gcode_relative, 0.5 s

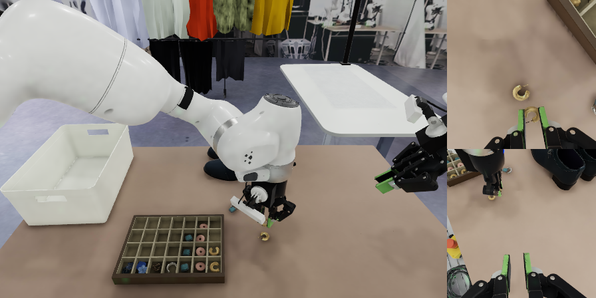R 310 -339 207, 22 53 -82, 92 -38 0, 22. L 353 -106 37, 0 0 -100, 55 84 0, 24. Camera -95 4 577, 82 0 -57, 0 -100 0

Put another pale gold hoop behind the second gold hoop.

T1 G91 G1 X0.0 Y0.0 Z0.0 A0.0 B0.0 C0.0 S21.7
T2 G91 G1 X-0.4 Y0.5 Z17.5 A0.0 B0.0 C0.0 S0.4
